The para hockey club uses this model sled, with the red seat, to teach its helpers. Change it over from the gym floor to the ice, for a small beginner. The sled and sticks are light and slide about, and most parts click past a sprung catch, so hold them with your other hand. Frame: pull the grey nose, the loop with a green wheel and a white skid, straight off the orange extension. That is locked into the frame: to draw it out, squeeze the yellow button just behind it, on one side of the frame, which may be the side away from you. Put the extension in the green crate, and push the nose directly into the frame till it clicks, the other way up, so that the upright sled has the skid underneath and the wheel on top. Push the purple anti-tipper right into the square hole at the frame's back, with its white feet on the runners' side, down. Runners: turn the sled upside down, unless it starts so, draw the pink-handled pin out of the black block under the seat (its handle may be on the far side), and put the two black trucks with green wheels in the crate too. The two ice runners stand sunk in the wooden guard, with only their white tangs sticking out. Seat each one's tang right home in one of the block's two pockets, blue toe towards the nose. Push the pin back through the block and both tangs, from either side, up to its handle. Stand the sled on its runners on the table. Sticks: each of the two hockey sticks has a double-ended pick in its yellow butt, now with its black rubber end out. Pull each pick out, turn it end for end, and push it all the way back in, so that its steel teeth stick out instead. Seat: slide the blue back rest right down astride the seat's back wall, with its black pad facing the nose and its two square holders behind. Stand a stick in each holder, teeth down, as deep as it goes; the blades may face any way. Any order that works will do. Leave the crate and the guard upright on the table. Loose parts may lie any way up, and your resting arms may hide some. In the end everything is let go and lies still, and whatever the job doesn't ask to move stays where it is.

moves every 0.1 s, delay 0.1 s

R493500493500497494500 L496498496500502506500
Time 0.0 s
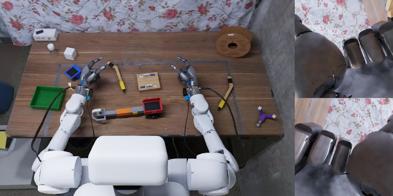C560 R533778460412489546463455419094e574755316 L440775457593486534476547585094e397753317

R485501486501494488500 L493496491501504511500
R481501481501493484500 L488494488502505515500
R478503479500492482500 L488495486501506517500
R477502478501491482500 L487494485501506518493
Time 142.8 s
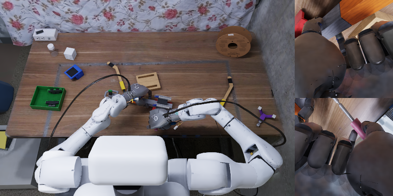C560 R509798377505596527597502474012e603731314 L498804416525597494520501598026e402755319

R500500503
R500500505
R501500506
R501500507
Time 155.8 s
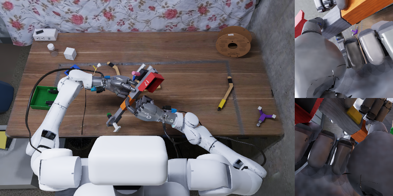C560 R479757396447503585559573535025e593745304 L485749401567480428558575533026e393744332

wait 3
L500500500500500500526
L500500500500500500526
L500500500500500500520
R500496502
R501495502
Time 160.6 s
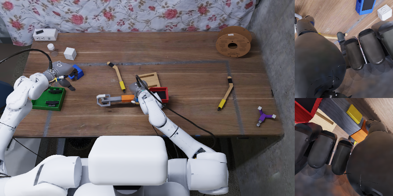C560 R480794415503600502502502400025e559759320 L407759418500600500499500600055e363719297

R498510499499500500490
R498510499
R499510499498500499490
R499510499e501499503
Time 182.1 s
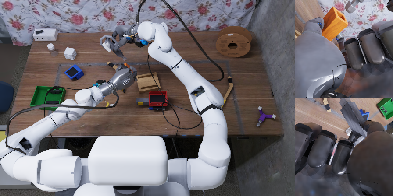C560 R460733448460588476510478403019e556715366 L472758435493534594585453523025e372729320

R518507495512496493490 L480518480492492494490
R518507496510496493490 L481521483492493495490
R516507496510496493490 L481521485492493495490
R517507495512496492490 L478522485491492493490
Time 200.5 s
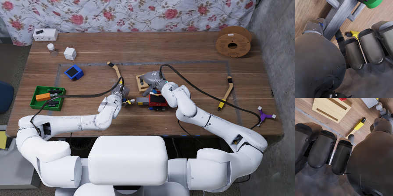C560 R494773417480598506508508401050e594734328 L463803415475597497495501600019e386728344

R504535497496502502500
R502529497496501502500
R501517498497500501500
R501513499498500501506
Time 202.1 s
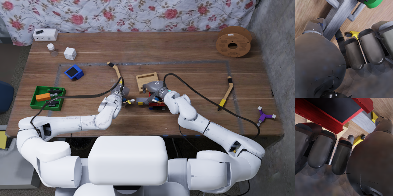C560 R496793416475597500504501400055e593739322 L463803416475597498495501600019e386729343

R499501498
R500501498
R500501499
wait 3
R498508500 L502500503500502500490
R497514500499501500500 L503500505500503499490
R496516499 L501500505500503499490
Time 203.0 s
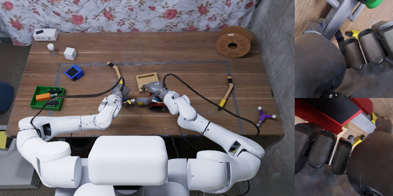C560 R495796416475597499503500400055e592739322 L464803416475597498497501600019e386729343

R497510500 L499499504
R498508501500501500493
R498507501500501500493
R498508500
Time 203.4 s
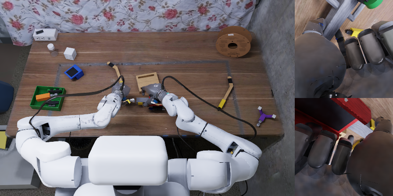C560 R494799416474597499503500400051e591741322 L464803417475597498499501600019e386729343

R499507501
R498507501500501500500
R497507501
R498505500
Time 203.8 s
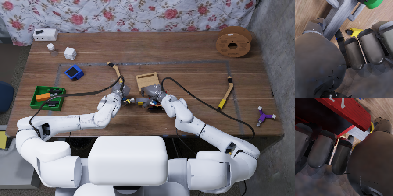C560 R493802416474597499502499400051e590742322 L464803417475597498499501600019e386729343

R500502500500501500460
R500500501501501500460
R499500500501500500478
R499500500500500500478
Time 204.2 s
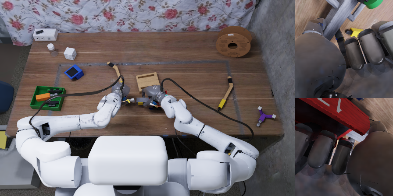C560 R493803416474597500501500400025e589743322 L464802417475597498499501600019e386728343

R500500500500500500478
hold
hold
hold
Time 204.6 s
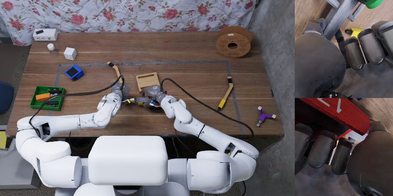C560 R493803416474597500501500400025e589743322 L464802417475597498499501600019e386729343

hold
L503501499499499500490
L506501498
L508500497500499499490
L508501497
L508501498
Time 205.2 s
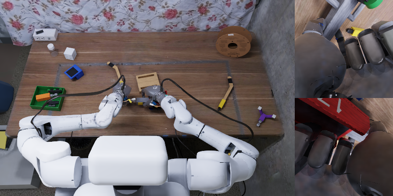C560 R493803416474597500501500400025e589743322 L466802417476597498497501600019e387729344

L509502498
L509501499
L508501498
L510501498
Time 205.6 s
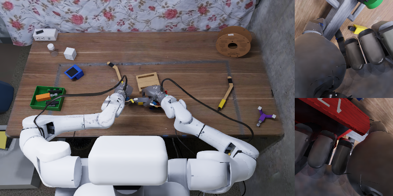C560 R494803417475597500501500400025e589743322 L468803417476597498496502600019e390730345

R498500499 L511501498
R497500499 L511501497
R498500499 L507501498
L508501499
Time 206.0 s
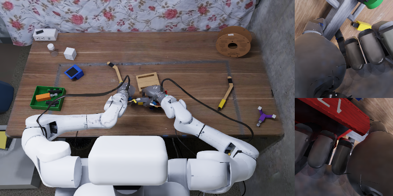C560 R493803416475597500501500400025e589743322 L471802417476597498497502600019e392731346

L508501499
L508501498
L509501498
L508501499
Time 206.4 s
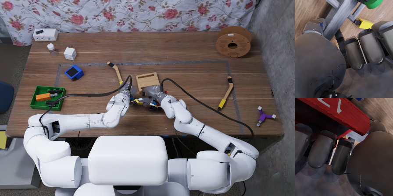C560 R493803416475597500501500400025e589743322 L474803417476597498497502600019e394732347

L508501499
L508501499
L507501499
L507501499
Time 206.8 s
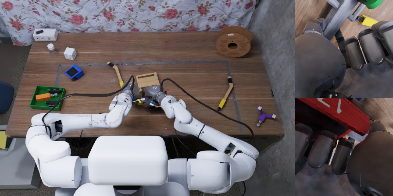C560 R493803416475597500501500400025e589743322 L476803417476597497497502600019e396732348

L510500498
L500500500
R498499499 L500500500500500500490
R498499498
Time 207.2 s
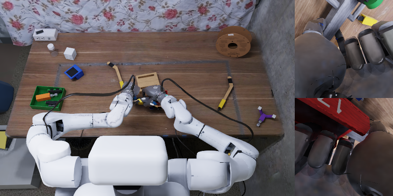C560 R494803417475597500500500400025e589743322 L476802417476597497496502600019e397732349

hold
hold
hold
R499499499500500500528 L499500500
R499499499500500500528 L497500500
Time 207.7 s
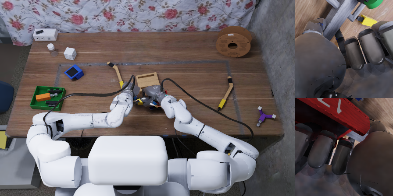C560 R494803417475597500500500400027e589743322 L476802417476597497496502600019e397732349

R499500499500500500521 L498500500
R504502502
R509488502
R512473502
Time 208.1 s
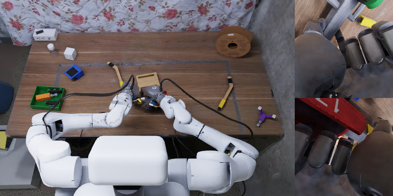C560 R493801415474597499501499400047e590742322 L475802418475597498496501600019e396732349

R510473504
R511472504501501499500
R514470501
R514465504501502499500
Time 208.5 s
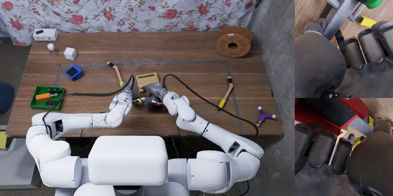C560 R497790415475597499501499400047e594738322 L475802418476597497496502600019e396732349

R518467504500503497500
R521468502500503497500
R524466504501503497500
R516479503
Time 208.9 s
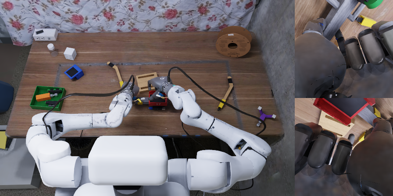C560 R504778415479598498498498400047e598732323 L476802417476597497496502600019e396732349

R521487503500502498500
R531492499499503497500 Le500504496
R539490502500504495500 Le500504496
R524494501500503497500
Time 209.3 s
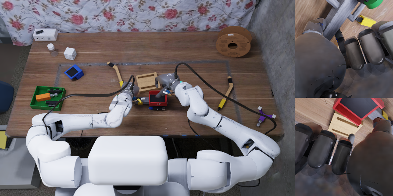C560 R515774415483598498494497400047e603726321 L476802417476597497496502600019e396733348

R525497501499503497500
R532499499499503497500
R540498501500504496500
R526499500500502497500
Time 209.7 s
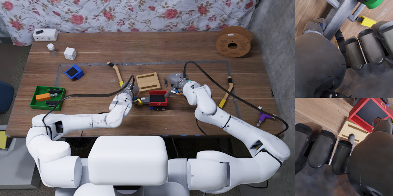C560 R526773415487599498490496401047e608720317 L476802417476597497496502600019e396733348

R525499500499502497500
R532499500499503496500e507489487
R540498501500504495500e508487483
R526499501500503497500
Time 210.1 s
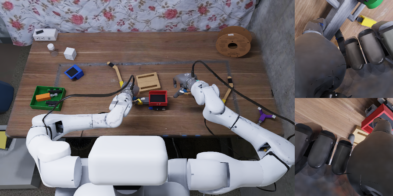C560 R537773414491600496487495401047e611714312 L476802417476597497496502600019e396733348

R527499501499503497500
R533499499499503496500
R541498501500504495500e505487484
R526499501500503497500e500504487
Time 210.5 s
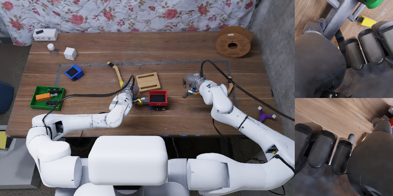C560 R549773414496600495483495402047e613709307 L476802417476597497496502600019e396733348

R525499500499503497500
R531499500499503497500
R540498501500504496500e502497484
R527499500500503497500e499512487
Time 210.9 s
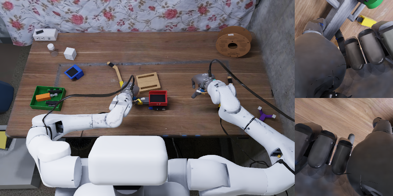C560 R561773413500600494479494402047e614707302 L476802417476597497496502600019e396733348

R526499500500503497500
R532498500499503496500
R539498501499504496500e498513487
R526498501500503497500e496521490
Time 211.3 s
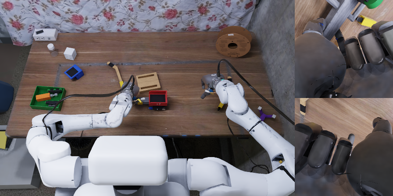C560 R572773413505600492476494403047e614710298 L476802417476597497496502600019e396733348

R525499501500504497500
R531498500499504496500
R539497500499505495500e498509492
R526498500500503497500e496514494
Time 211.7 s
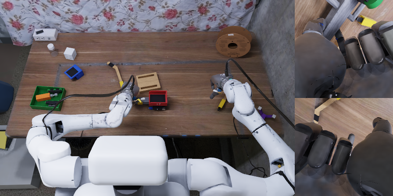C560 R584773412510599490470493405047e613714295 L476802417476597497496502600019e396733348

R524499500500503497500
R532498500499504494500
R540498499499506493500
R526498500499504496500e498508498
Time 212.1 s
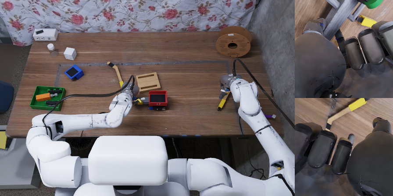C560 R595773411515598488465494406047e612716293 L476802417476597497496502600019e396733348

R525499499499504495500e497509500
R531498499499505494500
R537499498498506493500
R525498499499504495500
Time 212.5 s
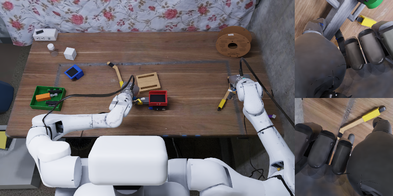C560 R607773410522596484459495409047e612717293 L476802417476597497496502600019e396733348

R525498499499505495500
R533499498498506493500e499502503
R539500497498507491500e499502505
R523501499499505495500
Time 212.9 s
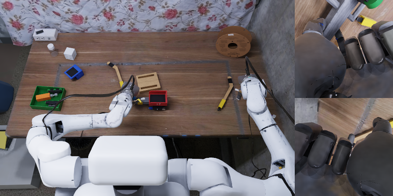C560 R619773410530593480452497412047e612716294 L476802417476597497496502600019e396733348

R523505498499505495500
R531509498498505493500
R536512497498506492500
R523507499499504495500e497507504
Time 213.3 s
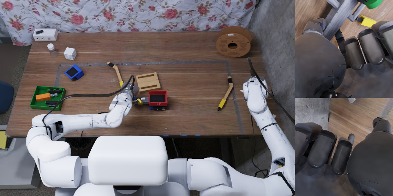C560 R629777408536590476446499416047e612716295 L476802417476597497496502600019e396733348

R518513499499503496500e496513504
R520520500499503497500
R521523498499504497500
R517517498499503497500
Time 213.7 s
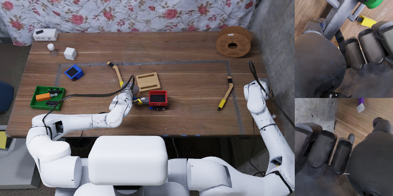C560 R637783408539588473442500418047e611719297 L476802417476597497496502600019e396733348

R511515499499502498500
R509513500e495512502
R507512500500501499500e495512501
R505510500
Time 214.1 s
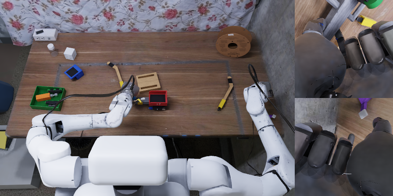C560 R640789407540587471441500419047e610722298 L476802417476597497496502600019e396733348

R505506501
R505506501500501499500
R504506500
R504506500
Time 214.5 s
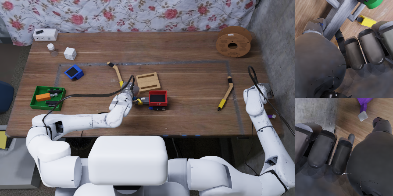C560 R642792408541586471441501420047e609723298 L476802417476597497496502600019e396733348

R505505500
R503503500
hold
hold
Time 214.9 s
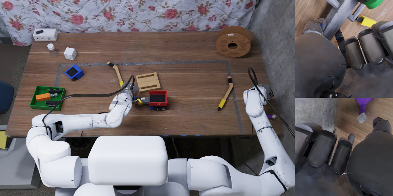C560 R642793407541586470440501420047e609724298 L476802417476597497496502600019e396733348

R502499501
R502499501
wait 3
R503507498500501499494
R506512496500501499494
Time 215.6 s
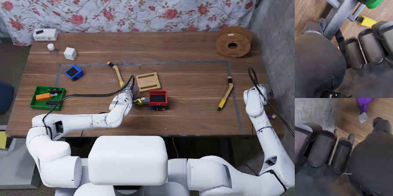C560 R643794408542586471440502420046e609724298 L476802417476597497496502600019e396733348

R505515494
R504509496
R503508496500500500492
R503507497500500500492
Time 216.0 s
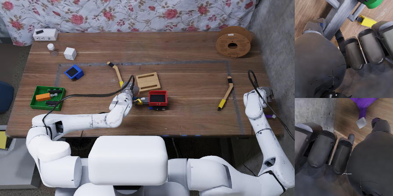C560 R645798406542586471440502420038e608726298 L476802417476597497496502600019e396733348

R504508496
R504507497
R503507497
R502508496
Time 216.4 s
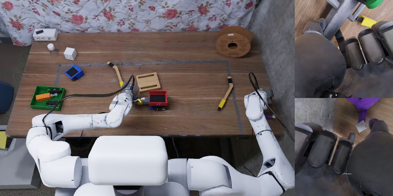C560 R646800405541586471440502420035e608726297 L476802417476597497496502600019e396733348

R502505497
R501503498500500500465
R500501499500500500465
R500501499500500500488
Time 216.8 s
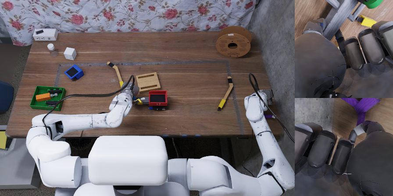C560 R647802405542586471440502420015e608726297 L476802417476597497496502600019e396733348

R500501499500500500488
R500501499500500500488
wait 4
R498486500499500501490 L500500500500500500526
R495471501499500502490 L500500500500500500526
R498470505 L500500500500500500519
R488475509502501504490
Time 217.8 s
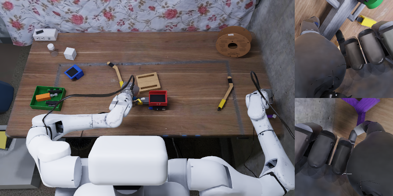C560 R646794405540587470439501420015e609724297 L476802417476597497496502600040e396733348

R475481508500502509490
R474480512501502509490
R473482514501502509490 L502489500
R468487513501503511490 L505477501501501499500
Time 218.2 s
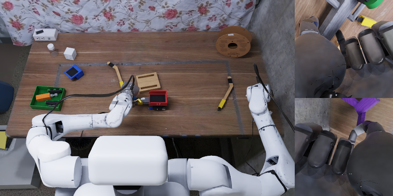C560 R636789407527591468437491423015e609724299 L475802417475597496496503600041e396732348

R464489514501502512490 L508469503
R478493510501501508490 L503480503
R478492510501501508490e502493509 L502478504503502497500
R471492510500503510490e503491512 L501472503504504495500
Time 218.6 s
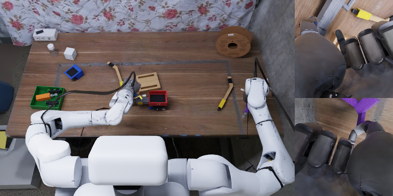C560 R624787410512594467436482425015e608725304 L478793417478597499498500600041e395730350

R467489512500503511490 L502466505506505493500
R479492509500501507490 L501478504504503496500
R479492509501501507490 L499481502504504495500
R471492510500502510490e502492511 L500476502506506493500
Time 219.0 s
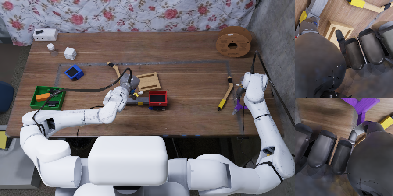C560 R614784413500594466437474427015e608723308 L479783419486599507505494600041e388726347

R465490512500503512490e502490514 L498470505507506492500
R481491508501502506490 L498482502504504495500
R480492508501501507490 L497481503505504495505e485497485
R471492510500502510490 L499477501505506493505
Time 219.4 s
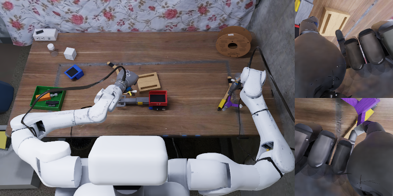C560 R603782416486593466438465429015e608721312 L479773420496599515511485598043e381724342

R466490512500503512490e500493514 L498472504507506492500
R479493509500502508490e504486508 L497481504505503495500
R482492507500502506490 L497482502504504495500
R473492509500503509490 L500477501505506493500
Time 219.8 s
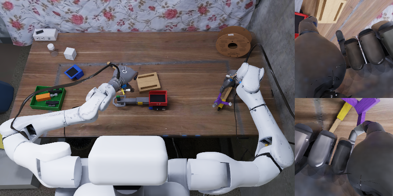C560 R592780420472590467441457432015e607721316 L480765421507597522517477596045e374720336

R465491511500502512490 L497471506508506492500
R478493508501501508490e501492507 L497482504505504495500
R479493508501502508490e503489507 L496483503505503496500
R475491508499503509490 L499477502506506493500
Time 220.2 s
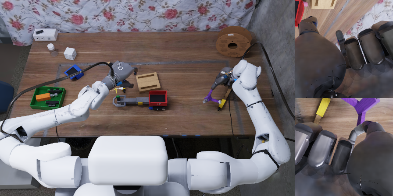C560 R581777423458585468446448434015e606722320 L479756422518594529521467592045e369715331

R467491511500502511490 L498472504507507492500
R478494508500501507490 L495483505504503496500
R479494508500502508490e499497507 L496484505504503496505
R472491510500503511490e498497508 L499477503506506493505
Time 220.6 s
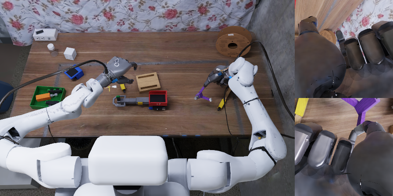C560 R569775426446578469451441436015e604723323 L480747423529589534525459588047e366711328

R468491510500503511490 L497472506507506492500
R480494507500502507490 L496484505504503496500e497500493
R478493507500502508490 L500496507503502498500e502509498
R473491510500503510490 L506502508503502496500
